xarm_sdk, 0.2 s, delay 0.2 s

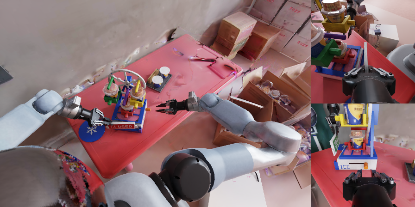R 378 -412 62, 64 64 -42, 71 -71 -1, 29. L 409 -146 131, -35 -57 -74, -83 56 -4, 11. Camera -22 -100 883, 44 -33 -83, -59 -81 0
right.set_servo_cartesian([377.5, -411.6, 61.9, -179.1, -64.9, 44.2])
right.set_gripper_position(239)
left.set_servo_cartesian([409.5, -145.5, 131.1, -176.8, -42.2, -126.4])
left.set_gripper_position(89)

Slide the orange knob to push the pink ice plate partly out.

right.set_servo_cartesian([377.5, -411.4, 61.9, -179.1, -65.0, 44.1])
right.set_gripper_position(246)
left.set_servo_cartesian([386.8, -131.2, 146.1, -171.5, -38.6, -115.0])
left.set_gripper_position(0)
